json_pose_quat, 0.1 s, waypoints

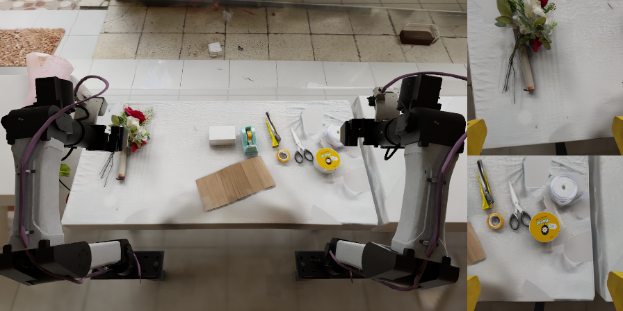R 275 -350 316, 49 1 -87, 0 -100 -1, 94. L 280 334 284, 42 -4 -91, -7 -100 1, 94. Camera -98 -8 911, 47 -1 -88, 0 -100 0
{"right": {"position": [0.275, -0.350, 0.316], "rotation": [0.004, -0.968, 0.003, -0.252], "gripper": 0.094}, "left": {"position": [0.280, 0.334, 0.284], "rotation": [0.012, 0.976, -0.033, 0.214], "gripper": 0.094}}

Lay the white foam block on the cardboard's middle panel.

{"left": {"position": [0.349, 0.234, 0.222], "rotation": [0.101, 0.925, -0.273, 0.245], "gripper": 0.089}}
